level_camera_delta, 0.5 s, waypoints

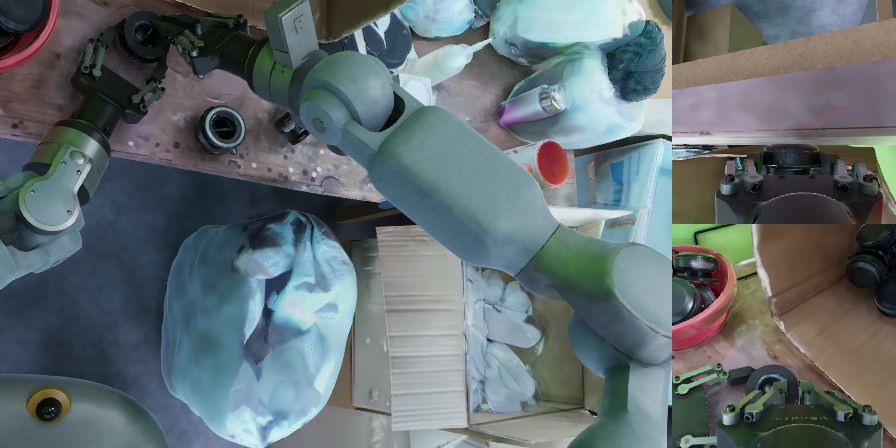R 253 810 371, -45 76 47, 73 0 69, 13. L 240 844 358, 43 24 87, -90 0 44, 60. Camera 858, 53 84 14, 85 -53 0

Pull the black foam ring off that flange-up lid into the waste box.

R503482496499500499487 L500500500500500500459
